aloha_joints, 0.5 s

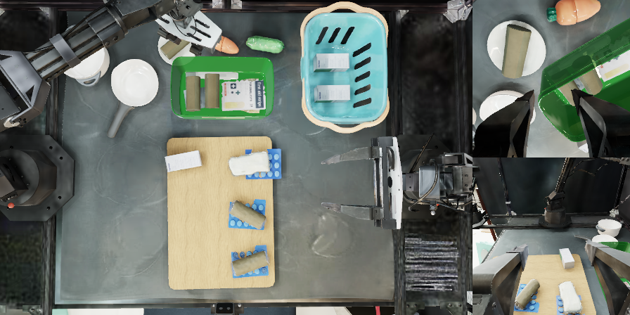R joints 2 -56 70 1 -14 -1, -7 -173 292, -3 100 0, 100 3 1, 63. L joints 37 28 -19 -2 84 -22, 283 81 127, -6 0 -100, -50 -87 3, 41. Camera 16 -9 868, 4 -2 -100, 0 -100 2
[0.650, 0.483, -0.335, -0.036, 1.463, -0.385, 0.65, 0.032, -0.974, 1.217, 0.018, -0.240, -0.016, 1.00]

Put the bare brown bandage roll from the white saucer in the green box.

[0.817, 0.479, -0.290, -0.135, 1.419, 0.006, 0.65, 0.032, -0.974, 1.217, 0.018, -0.240, -0.016, 1.00]
